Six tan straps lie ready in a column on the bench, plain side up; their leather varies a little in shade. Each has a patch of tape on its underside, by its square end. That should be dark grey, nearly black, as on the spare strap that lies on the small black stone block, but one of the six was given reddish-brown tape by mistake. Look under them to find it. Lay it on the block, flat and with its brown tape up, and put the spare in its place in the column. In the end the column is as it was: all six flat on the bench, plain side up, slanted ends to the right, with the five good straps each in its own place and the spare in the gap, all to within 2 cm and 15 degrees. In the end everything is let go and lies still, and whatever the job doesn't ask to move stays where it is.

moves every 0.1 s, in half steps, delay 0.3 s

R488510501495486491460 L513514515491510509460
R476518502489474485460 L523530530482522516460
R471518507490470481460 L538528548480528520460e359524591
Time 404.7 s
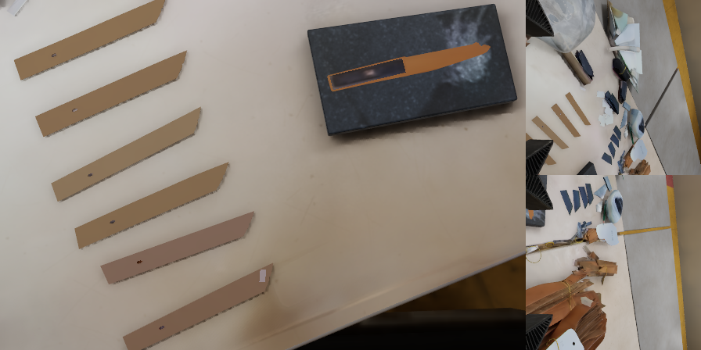C586 R558621271485557581598501518108e594607152 L424624241523557579597497474109e433586114

R469516509490470481460e570474585 L537530552480528520460e362526619
R465518509490470483460e570466587 L541530554482528518460
R473520511492470481468 L539534554482524518469
R477512506495480487482 L530520539489518513483
R477512506493482487493 L528518541489518511494
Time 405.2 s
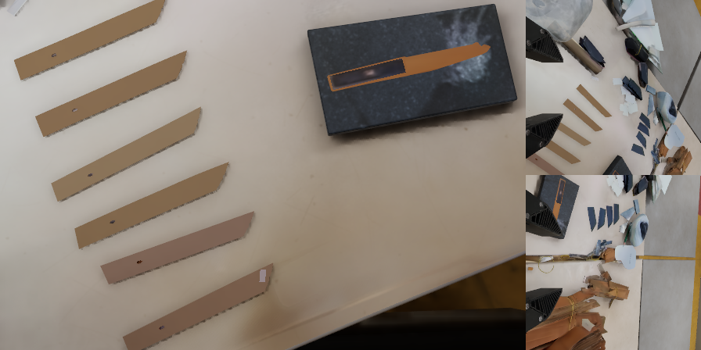C586 R551625270476566571592493538061e603605164 L430631248526572564591505458062e410590129

R469520505491476485500e529470579 L534532545483520514500
R473510511495480489500e538460566 L526522541489516513500
R479516506493480485500 L528520543489518513500e473480610
R467520505491476485500 L532534545482520516500e465454637
R471512507493482489500e510470565 L516520544489514513500
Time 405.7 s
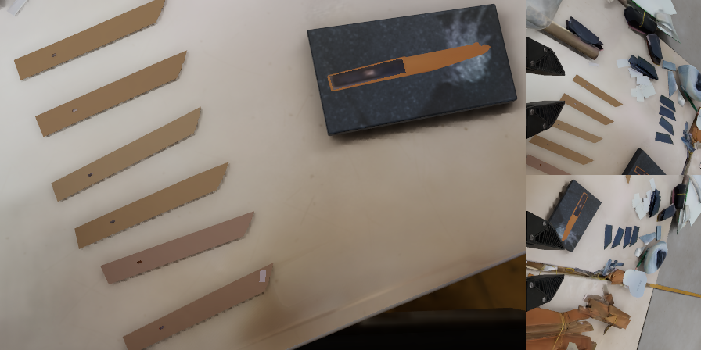C586 R544630271471575559579484559030e611599184 L438640260525585547580509441032e394593164

R471514509493480487500e509462569 L514520544489516515500
R471524509492474481500 L530536545482522518500
R475514506495482487500 L516522538489516513500
R471512507493480489500e494464562 L515522536489516513500
R463524505489472485500e490448579 L521538536482522518500
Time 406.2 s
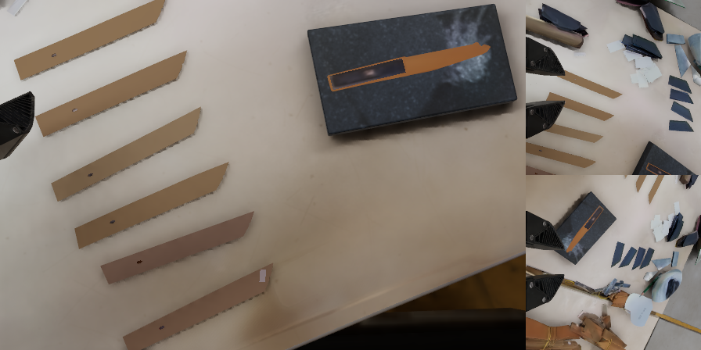C586 R538635272470582549567481572030e613593199 L445647268522592533570509429032e390586189

R465524511490468479500 L527542537480526522500
R465524509490468479500 L519538534480526522500
R463524511492468481500 L510538525480526522500e555440596
R465526509490468481500 L500538518480526524500e558442584
R469526505490468479500e456424578 L493536513489516515500
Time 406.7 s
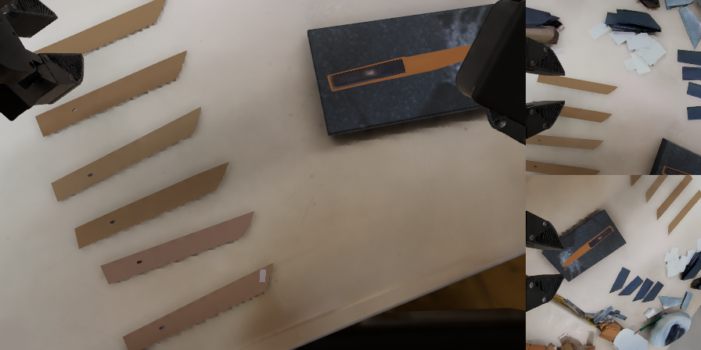C586 R528642272473591532543481589030e608583219 L452657277511599512552504415032e398577216

R471524507492468479500e451418574 L493534509499504506500
R481524512492470477500 L492522499
R483526510490470477500 L502510496
R485526507490468479500
R491526509492468479500 Le503488508
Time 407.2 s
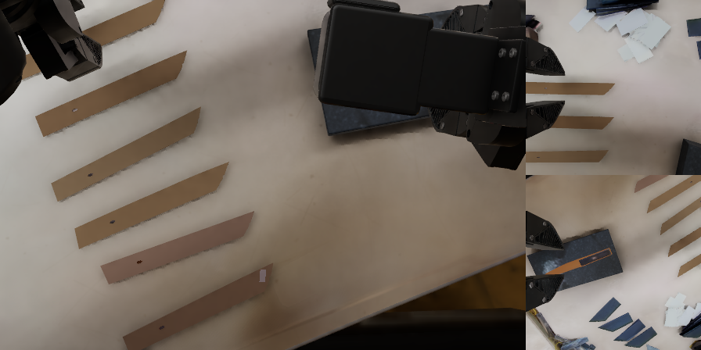C586 R520649272480597517515486598030e599568235 L452666280500600500539500408032e407569230

R499526508492470481500 Le503484508
R501524506492474483500 L497496506
R505516507495482485500e458470516
R503512506499492492500
R502512504
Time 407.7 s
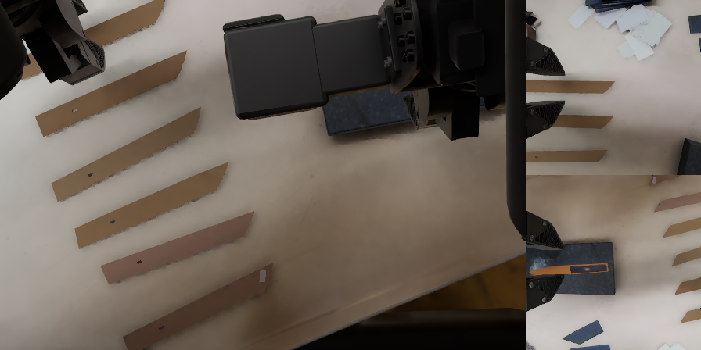C586 R515656273494600503485496599030e584555246 L453667280500600500539500408032e407568231

R502512502
R500514498
R500514498 Le501484508
R500514498 Le501482508
R500510500 L496498504
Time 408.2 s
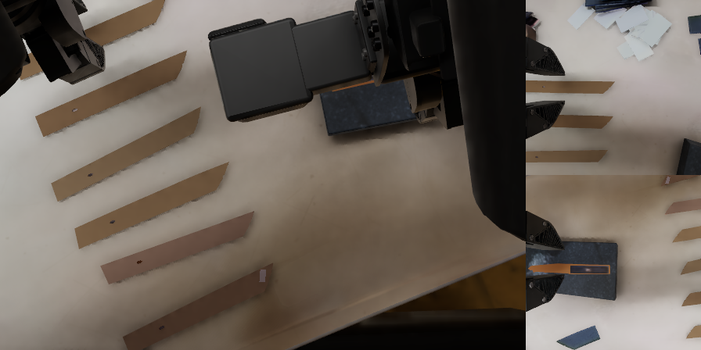C586 R516659274500600500478500597030e579552248 L453667280500600500539500408032e407568231

R502506500
hold
hold
hold
hold
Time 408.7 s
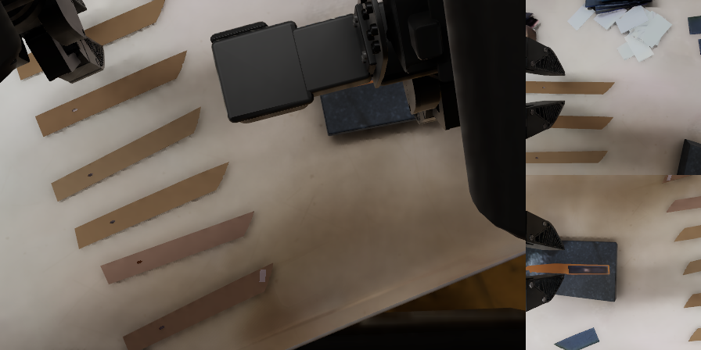C586 R516661274500600500478500597030e578554248 L453667280500600500539500408032e408566232

hold
hold
hold
R498502502 L500504502
R497504506500502500500 L500510502
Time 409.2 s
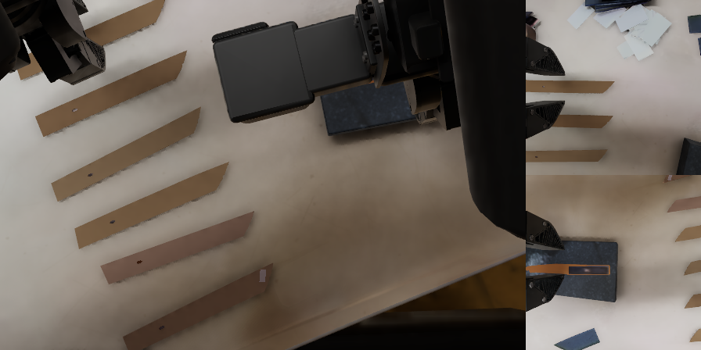C586 R516662274500600500478500597030e578554248 L453667280500600500539500408032e408566232

R499506506 L500512502500502500500
R498504504500502500500 L500510500
R498504502 L500510498
R498506502 L500510498
R498508502 L500512496e505494507
R498506500 L500510498e505490509
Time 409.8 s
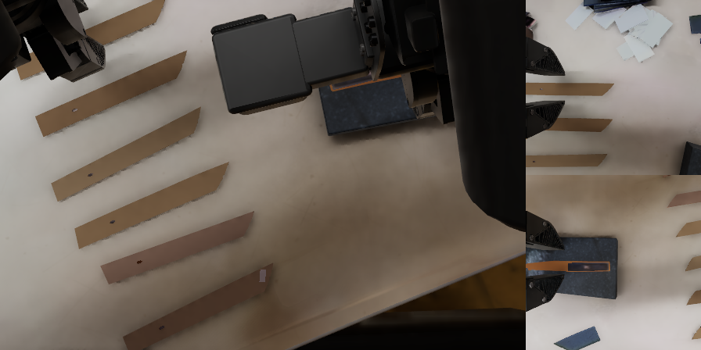C586 R516663275500600500479500598030e578554248 L452669281500600500539500408032e408566232

R500508498 L500506502
R500508500 L500508502
R500510500 L502512498
R500508500 L500510498
R500508500 L502508498
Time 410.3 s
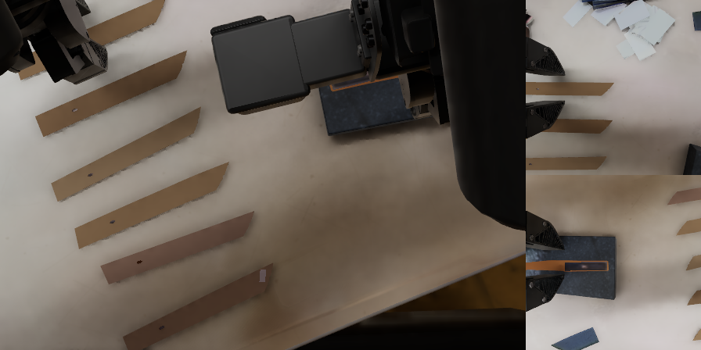C586 R516664275500600500479500598030e577556248 L452671281500600500539500408032e409565233

R500510500 L502508498
R500510500 L502508498
R500510500 L500508498
R500508500 L500508498
R500508500 L500510498e506496505
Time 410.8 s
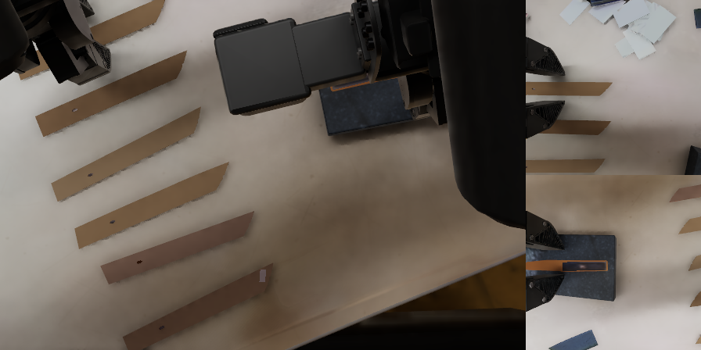C586 R516667275500600500479500598030e577557248 L452673281500600500539500408032e409566233

R500508500 L500510498e505494507
R500500500 L500500500
R500500500
L500498500
hold
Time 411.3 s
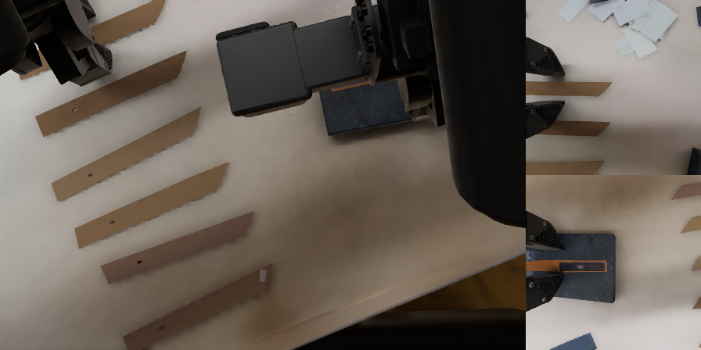C586 R516669275500600500479500598030e576558247 L452674281501600500539500408032e410565234

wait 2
R500502502
R498506502
R500508500
R500500500
hold
R500498500
R500498500
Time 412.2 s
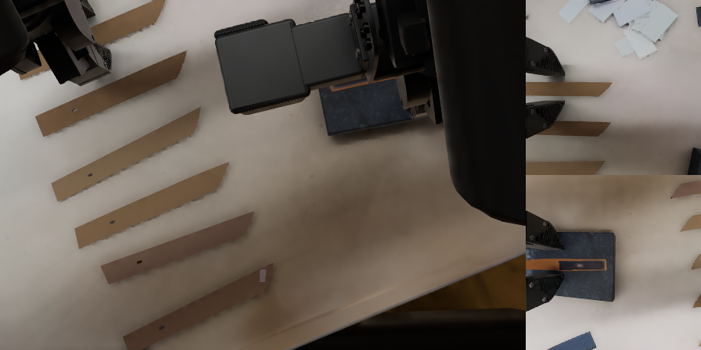C586 R515669275500600500479500598030e576558248 L452674281500600500539500408032e410565234

R500498500
R500500500500500500494 L500502500500500500494
R500500500500500500494 L500504500500500500494
R500500500500500500482 L500504500500500500481
R500502498500500500485 L500502500500500500484
R500502500500500500489 L500502498500500500488
R502502500 L498504498500500500495
L498504498
hold
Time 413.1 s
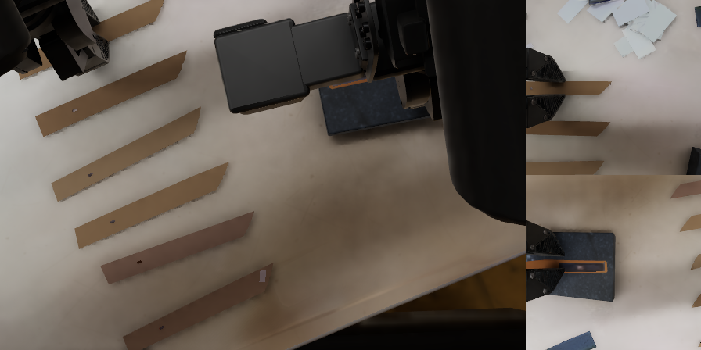C586 R515668275500600500479500598015e576558248 L453674281500600500539500408016e410565234

R500494498500500500506 L500494498498500500506
R500484498 L500486498
R494486522 L500474500499500492500
R486490545 L502466502500500484500
R491500535 L498464504500498484500
R497508512 L504464502500498482500
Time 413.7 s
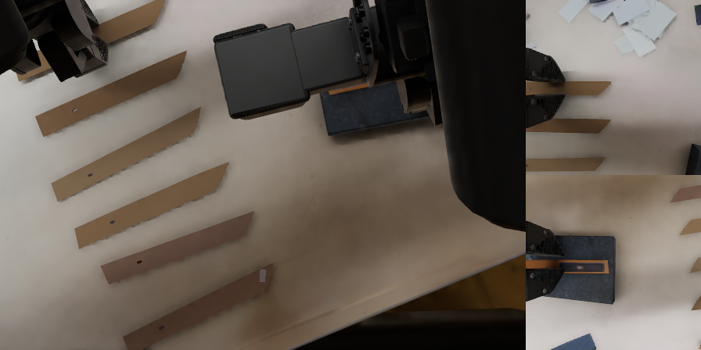C586 R515667275500600500479500598015e576557248 L453672280502600499538498408016e409564233

R500508500500500500516 L510462501500500482500
R500504498498500500516 L508462501500500482500
R500490500500500500512 L512462501500500482500
R500476502e510498499 L510462501498498482500
R498462502498502518511e555496489 L514462499498498482500
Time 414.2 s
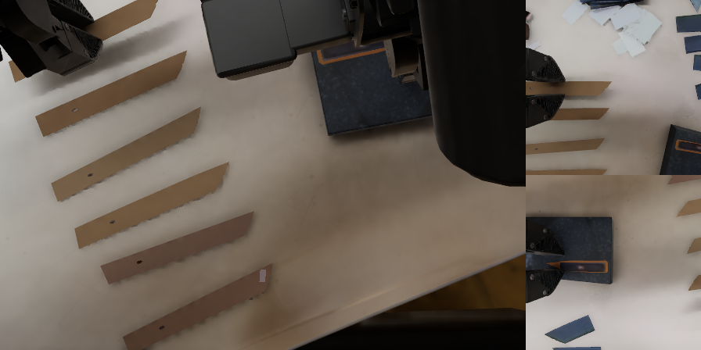C586 R514667280500600500479500598022e574557248 L454664279517599497537491408016e401559229

R494456497497504534511 L512464501500500482500
R506458497496506538508 L514464499500500482500
R501460492494506540500 L514464499500498482500
R503464490494506538500 L514464499500500482500
R503466488496506538500 L514466499500500482500
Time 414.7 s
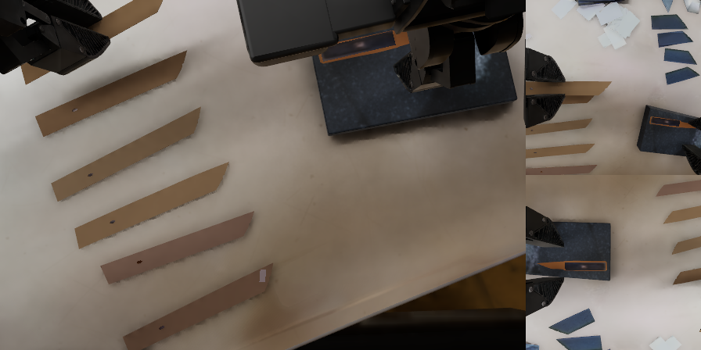C586 R513660280485599499480498598038e585556245 L458655278533594495535482408016e395557224

R504470484494506540500 L514466497498498482500
R505472484494506538500 L514468497498498482500
R508476483494506538500 L514470497500500482500e486510479
R506476480494504538500 L514472497500500482500e486512479
R510482481494506538500 L515474495498498482500
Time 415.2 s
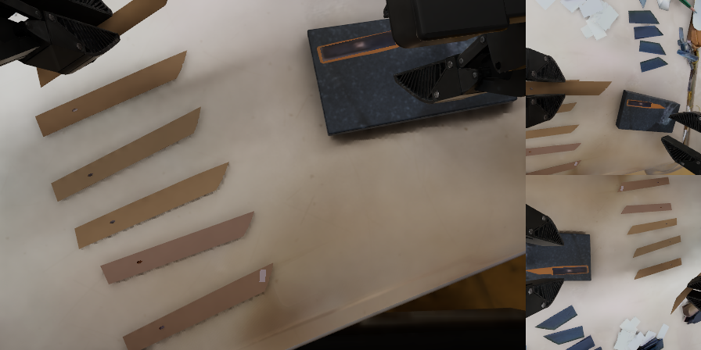C586 R512651277451587496484496599039e607558233 L462647277548587493532475409016e391555219

R508482481494506538500 L513474495498498482500
R510486481495506536500 L508476499498498482500
R510486481495506536500e520536456 L506476501498498482500
R510488481494506538500e514540459 L506478501500498482500
R510490479492506537500 L504480500500498482500
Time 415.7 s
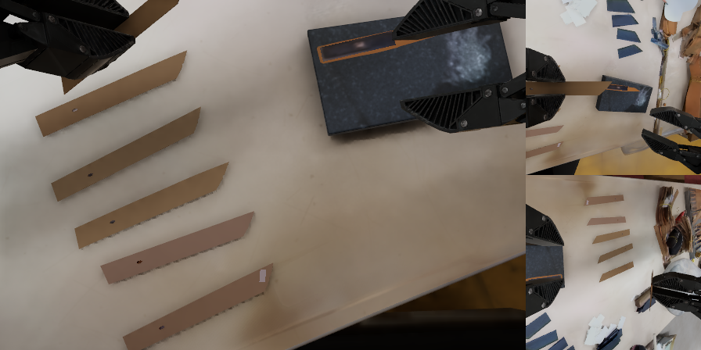C586 R512644271423564494489495599039e618563221 L467640275562578491527468409016e388557215

R510492479493506535500 L500490502499500490500
R510492483495506534500 L496498504
R505500488496502520500 L498498504
R503500492496502518500 L500498504
R501488494498504524500 L500498504
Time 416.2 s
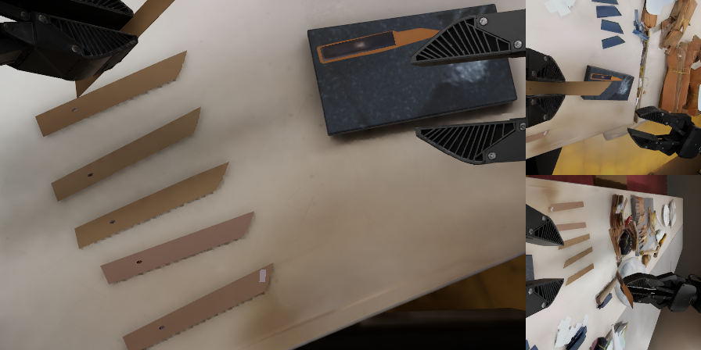C586 R513638266406534496494497600039e620572213 L468636274572569490523464410016e386558212

R503498490496504522500 L500498504
R501502492497502514500
R500498496499502514500
R500492496498502520500
R501496494496502522500
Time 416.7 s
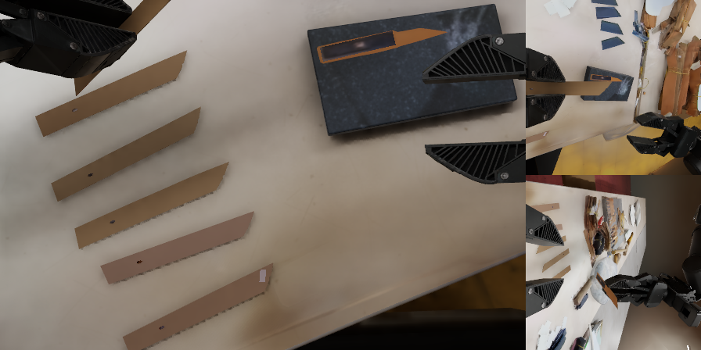C586 R514636264401516497497498600039e617579211 L468636275572569491523464410016e386558212

R501498494496502516500
R500500498499502506500
hold
R502498504
hold
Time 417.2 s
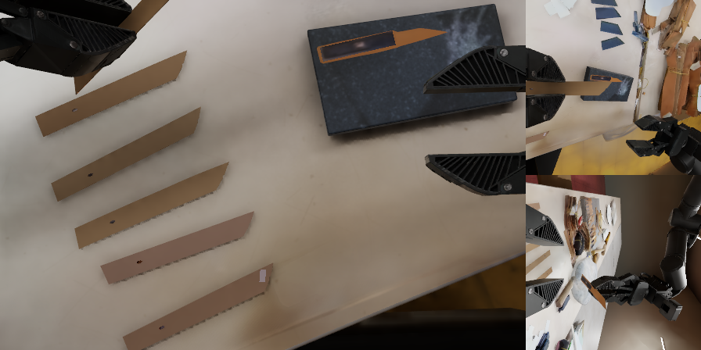C586 R514635262400501498498500600039e613586210 L468636275572569491523464410016e386558212

hold
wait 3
L490520503500500516500
L479542506503498530500
L479550506505500535500
L475556506505502535500
